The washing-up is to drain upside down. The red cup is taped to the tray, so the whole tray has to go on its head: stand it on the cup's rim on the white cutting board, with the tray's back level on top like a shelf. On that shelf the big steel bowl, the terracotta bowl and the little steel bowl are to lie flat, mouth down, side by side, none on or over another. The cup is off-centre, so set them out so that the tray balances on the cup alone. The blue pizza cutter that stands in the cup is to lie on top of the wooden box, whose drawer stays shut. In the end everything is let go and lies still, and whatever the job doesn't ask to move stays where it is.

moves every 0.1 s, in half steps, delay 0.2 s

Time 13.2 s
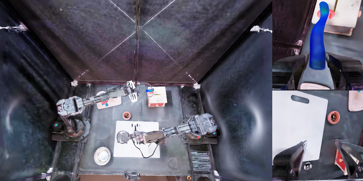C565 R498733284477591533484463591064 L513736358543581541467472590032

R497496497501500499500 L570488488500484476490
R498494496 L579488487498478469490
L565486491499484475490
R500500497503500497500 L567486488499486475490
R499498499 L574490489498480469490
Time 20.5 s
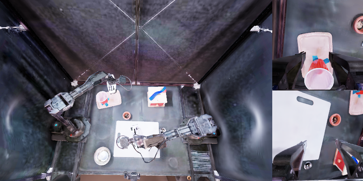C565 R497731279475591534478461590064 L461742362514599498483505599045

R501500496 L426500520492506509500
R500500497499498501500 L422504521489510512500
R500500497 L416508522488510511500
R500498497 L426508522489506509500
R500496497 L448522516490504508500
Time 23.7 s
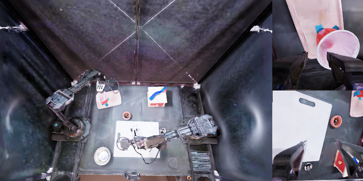C565 R497732277474591533477461589064 L435759365498598482498518598037

L504516496
L504518496
L505514494
L505508494
L505502497
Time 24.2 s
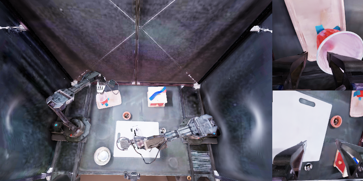C565 R497732277474591533477461589064 L435763365498598482498518598037

L505500497
L507502495
L507502495
L505500497
hold
hold
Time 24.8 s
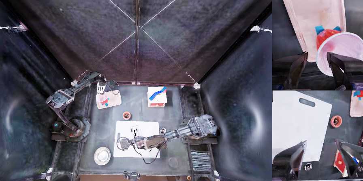C565 R497732277474591533477461589064 L435763364498598482498518598037

hold
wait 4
R499500499500500500482 L500498500499500499463
R501502499500500500482 L499498501499500499463
R499500499500500500490 L499500501500500500478
L497500503501500499494
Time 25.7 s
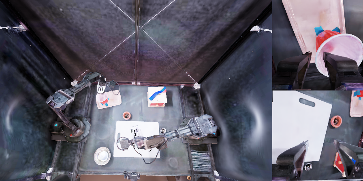C565 R497732277474591533477461589048 L436763364499598481498519598007

L499500501500500500494
L499498501500500500494
hold
R501488499 L499472501
R505478497 L499442501
R507466495500502500500 L516428485493500496494
R510458492 L532428467483498492494
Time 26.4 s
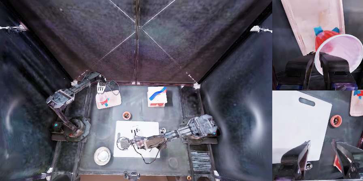C565 R498731277475591533477461589047 L435761363497598479499521598007

R510458492 L536442463480496493494
R508460494499500501500 L546454452476498494494
R508460494 L555460445476498494494
R508462497500500500500 L555470445474498496494
R508462494 L556474443473498494494
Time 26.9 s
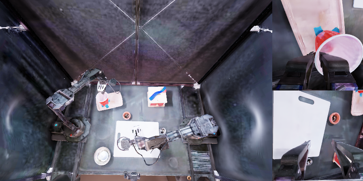C565 R500725277476591534479461590047 L442749354502593464497536593007

R508464494 L558474439470498495494
R508466494500500500500 L555476442471498493494
R510464495 L558474439473500494494
R510464495 L559474437470498495494
R508466494501500501500 L558474439470500495494
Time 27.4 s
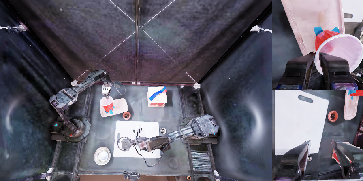C565 R501719276478591535480461590047 L453744342505583445496555583007

R507466495 L558474439470500495494
R508466497 L559472437470500495494
R507468498500500500500 L556472440473500494494
R508468500 L558472439471500493494
R507470498 L559470437470500495494
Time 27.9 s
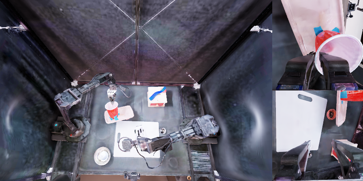C565 R503714275479591535480461590047 L464739328508569428496573569007

R507474498500500500500 L556470440470500495494
R504480498 L558470439470502495494
R503486500 L558468439470500495494
R501490501501500499500 L551470443471500493494
R500492500 L536476460481502494494
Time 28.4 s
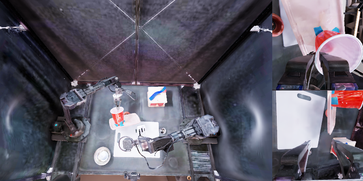C565 R504710275480591535481461590047 L476734316511551415496586551007

R497502500 L531478469483500495494
R495514503 L530478470484500497494
R493518505 L528480472486502495494
R496520507 L525480472488502495494
R498518509 L521482476490502496494
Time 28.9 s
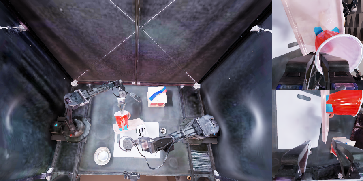C565 R504709275479591535482461590047 L482731309512539409497592539007

R498518509 L517484481490502496494
R498514509 L516484482493502496494
R499514510 L516484482493500496494
R499514510 L516482482493500496494
R499514510 L513484485493502496494
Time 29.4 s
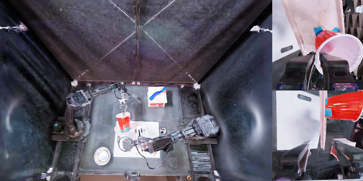C565 R504712275479591535481461590047 L485729306512534407498594534007

R499512510 L508486488494502497494
R499508510 L505488491
R500508508 L505488494
R500506506 L505490494
R500506506 L505490494
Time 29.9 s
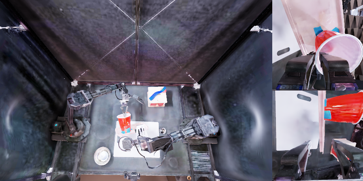C565 R503712276479591536481461590047 L487729305513531406498595531007

R500506506 L504492496
R500504503 L503494497
hold
hold
hold
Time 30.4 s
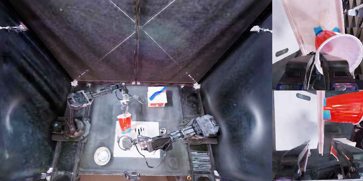C565 R504713277480591536481461590047 L487727304512530406499595531007

hold
R496518507501500499500
R491536516505502497500
R487548521
R486556522
R487554521
R488548519
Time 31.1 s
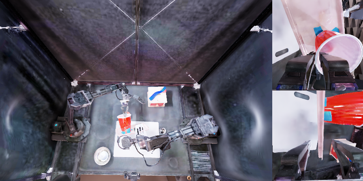C565 R502719279481591538480459589047 L487727304512530406499595531007

R489540515
R493526510
R495524506
R495522506
R495522509
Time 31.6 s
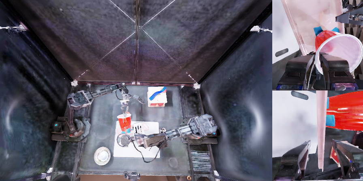C565 R500726282481591538480459589047 L487727304512530406499595531007

R495522509
R495522509
R496522507
R496518507
R496512504
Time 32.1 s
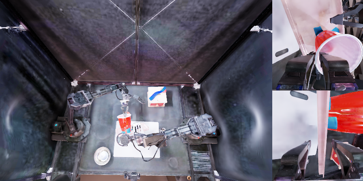C565 R499730283481591538480459589047 L487727304512530406499595531007

R499510501
R499508501
R499506501
R499506501
R499504501
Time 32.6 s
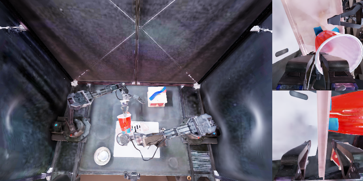C565 R499731284481591538480459589047 L487727304512530406499595531007

hold
hold
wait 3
R500500500500500500460
R499500501500500500460
R500500500500500500468
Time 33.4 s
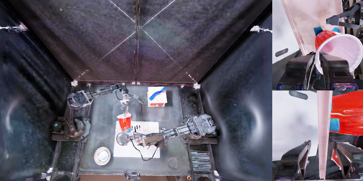C565 R499731284481591538481459589032 L487727304512530406499595531007

R500500500500500500487
hold
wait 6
L499500499500500500530
L499500499500500500530
L500500500501500499522
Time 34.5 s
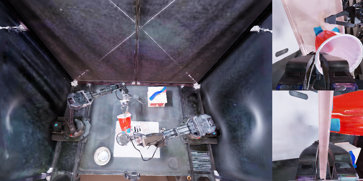C565 R499731284482591538481459589005 L487727304512530406499595531013

L499500501501500499505
hold
hold
hold
L493492529
L490482556
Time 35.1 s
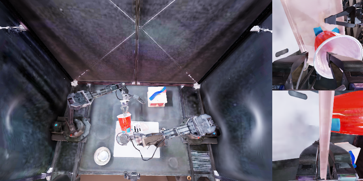C565 R499731284482591538481458589005 L487727304512531406500595531035

L491480561499500501500
R504502498486500501496 L492494566503494505500
R507502495473502503496 L495502563510492507500
R513498501463504505496 L496514553516490509500
R517488502457506509496 L495522541518488510500
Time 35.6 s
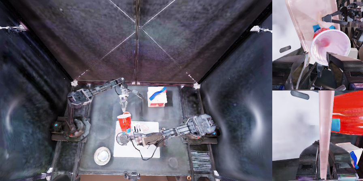C565 R499733283483593532481465592005 L486723314513534407500594534035

R518486498455506511496 L497526530518488510500
R520488496454506512496 L497524524519488509500
R521488492452506511496 L497524519522490509500
R522488493452506511496 L495526514520490510500
R522490493454508510496 L495528514520488510500
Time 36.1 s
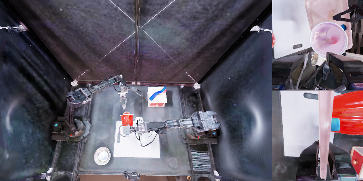C565 R503733284479598501488497599005 L486729320517548414491588547035

R521488492452508511496 L495528512520488510500
R521488489452508511496 L496530510522490512500
R521490489452510511496 L496532507522490512500
R521490489454510512496 L499532504520490510500
R521488489454510512496 L499530504520490510500
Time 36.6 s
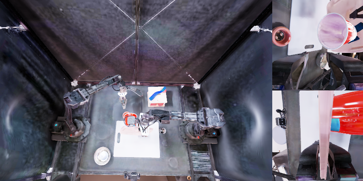C565 R507733284473591469495531595005 L485736323519562424482578560035

R521488489454510512496 L496532504520490510500
R521488489452510511496 L496532504520490510500
R519490488454512512496 L496532507520490510500
R520490486454512512496 L497532506520492510500
R522490487453512514496 L496534507520490510500
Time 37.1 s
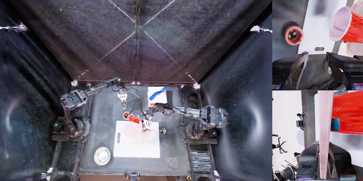C565 R512733283464574443499561580005 L485743324519575436473566570035

R522490487453510514496 L496532504520490510500
R522492487453512514496 L496534507520490510500
R522492487453512514496 L496534507520492510500
R521494489452514511496 L495534509520490510500
R519496490452514511496 L493534507520490510500
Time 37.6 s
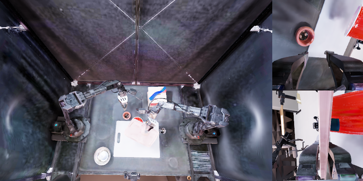C565 R517733282454548426500584555005 L485750326518585450465553577035

R522504490452514511496 L493534507522490509500
R522504490452514511496 L493536507522492509500
R521506492454516512496 L496538507522492509500
R521510492454516512496 L495538506520490510500
R519518493452518511496 L495544506520490510500
